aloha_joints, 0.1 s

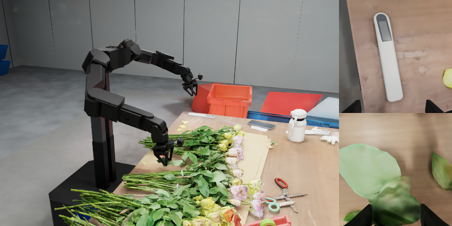R joints -56 55 71 -65 -79 -11 58, 514 -472 58, 26 -2 -97, -6 -100 1, 45. L joints 37 -69 -51 112 83 27 -50, 418 323 147, 46 -24 -85, -18 -97 17, 59. Camera 973 -1739 788, -31 89 -34, 94 33 0
[0.644, -1.201, -0.886, 1.962, 1.449, 0.465, -0.880, 0.59, -0.974, 0.966, 1.231, -1.136, -1.386, -0.189, 1.019, 0.45]

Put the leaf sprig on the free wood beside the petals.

[0.644, -1.201, -0.886, 1.962, 1.449, 0.465, -0.880, 0.60, -0.963, 1.008, 1.241, -1.362, -1.375, -0.302, 1.044, 0.43]
